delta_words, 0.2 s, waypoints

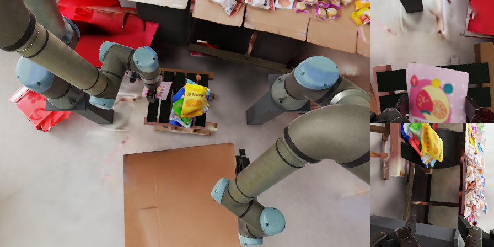R 228 940 50, 0 34 94, 0 -94 34, 64. L -125 1002 341, -1 100 1, 18 0 98, 82. Camera 1426, 1 98 18, 100 -1 0

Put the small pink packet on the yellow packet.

R right 0 tipaway 0 close 1 L right 22 up 2 near 3 tipaway 1 ccw 9 open 1
